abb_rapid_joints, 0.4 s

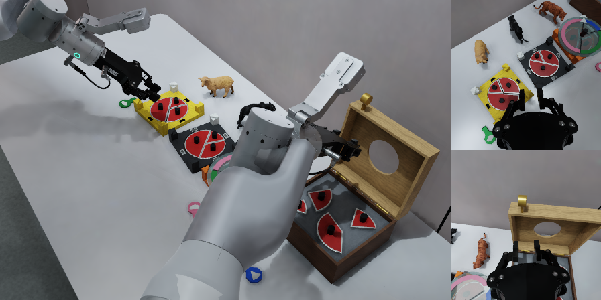R joints 59 33 -57 -77 75 34 -29, 692 -176 177, 84 15 -52, 18 -98 2, 28. L joints -29 52 31 -103 -57 54 -2, 525 198 121, 61 -39 -69, -54 -84 0, 22. Camera 203 -529 717, 41 58 -70, 82 -57 0
T_ROB_R: MoveAbsJ [58.8,33.0,-57.3,-76.7,75.0,34.4,-28.8], vmax, fine, tool0;
T_ROB_R: g_MoveTo 27.8;
T_ROB_L: MoveAbsJ [-29.1,51.9,31.5,-102.9,-57.0,54.0,-2.0], vmax, fine, tool0;
T_ROB_L: g_MoveTo 22.2;

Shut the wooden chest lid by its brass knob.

T_ROB_R: MoveAbsJ [58.2,25.8,-52.4,-76.4,69.8,27.8,-39.8], vmax, fine, tool0;
T_ROB_R: g_MoveTo 30.5;
T_ROB_L: g_MoveTo 22.9;
